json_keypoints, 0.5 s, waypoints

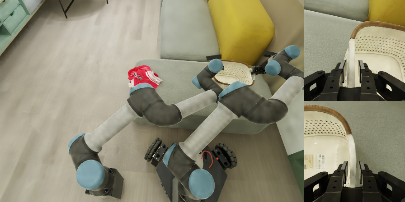R 756 -713 554, 30 13 -95, -2 -99 -14, 19. L 758 -416 555, 61 -27 -74, -4 -95 32, 21. Camera -110 -14 1433, 54 2 -84, 7 -100 3
{"right": {"points": [720.3, -728.3, 667.0, 756.6, -693.6, 556.3, 756.0, -732.2, 550.9]}, "left": {"points": [684.0, -382.8, 644.0, 756.6, -435.1, 561.5, 758.4, -396.5, 548.7]}}

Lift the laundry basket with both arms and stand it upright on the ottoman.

{"right": {"points": [711.7, -730.5, 687.7, 747.6, -662.6, 581.6, 745.2, -766.3, 566.3]}, "left": {"points": [677.5, -380.0, 665.7, 747.8, -462.8, 592.3, 752.6, -363.1, 559.7]}}
